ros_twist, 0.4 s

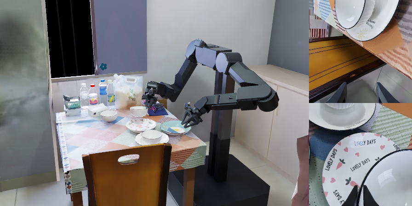R 440 -7 119, 38 59 -72, 91 -37 18, 6. L 330 313 137, 78 2 -63, -61 -22 -76, 33. Camera 974 1634 796, -31 -89 -34, -94 33 0

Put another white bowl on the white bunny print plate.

right_twist: {linear: {x: -0.007, y: 0.067, z: -0.089}, angular: {x: 0.00, y: 0.01, z: 0.07}}
right_gripper: {position: 0.000}
left_twist: {linear: {x: 0.000, y: 0.000, z: 0.000}, angular: {x: 0.00, y: 0.00, z: 0.00}}
left_gripper: {position: 0.034}
